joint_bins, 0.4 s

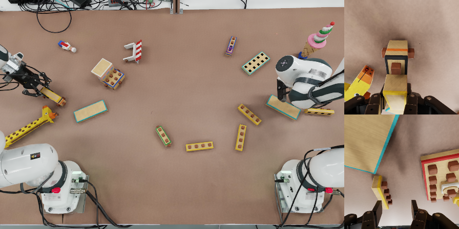R joints 9 6 -4 -152 -58 129 -28, 355 -636 71, -9 -69 -72, 99 -12 0, 52. L joints 14 17 12 -129 -21 119 -19, 395 655 62, -25 -43 -87, 87 -49 -1, 32. Camera -89 23 1038, 35 1 -94, 0 -100 -1

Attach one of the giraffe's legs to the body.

130 129 130 124 128 129 135 146 128 128 128 128 128 128 128 1
